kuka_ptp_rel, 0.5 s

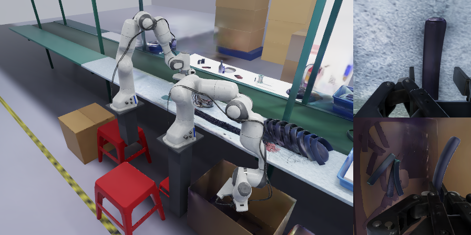R joints -75 80 -14 -97 70 138 -60, 42 -710 411, 39 28 -88, 92 -4 39, 8. L joints -29 17 2 -142 -2 160 -39, 422 93 763, 0 0 -100, -20 98 0, 57. Camera -917 -1127 1675, 60 59 -54, 70 -71 0

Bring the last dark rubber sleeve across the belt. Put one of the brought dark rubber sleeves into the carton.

R: PTP_REL {A1 0.14, A2 0.40, A3 0.01, A4 0.44, A5 -0.12, A6 0.12, A7 0.18}
R: GRIP(48.1)
L: GRIP(56.5)
